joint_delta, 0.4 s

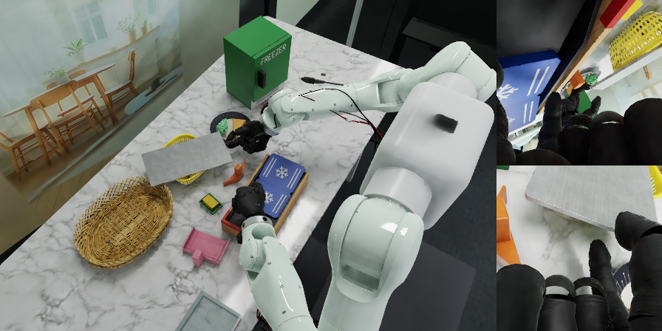R joints -64 -56 39 -87 106 20 -49, 516 -77 74, 84 53 -8, 8 3 100, 21, tips 6 -127 197, 2 -159 189, -10 -130 105, 7 -131 92, 23 -123 99. L joints 104 -48 -58 -109 96 -5 12, 336 66 68, 26 -31 -91, 73 -55 40, 57, tips -43 109 208, -43 183 193, -21 130 100, -12 126 86, 11 123 92. Camera 24 545 1079, 32 -48 -82, -83 -55 0

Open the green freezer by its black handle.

R447553544361522406407510t497503501i499497501 L440483525539486433533502t501500500i500500500
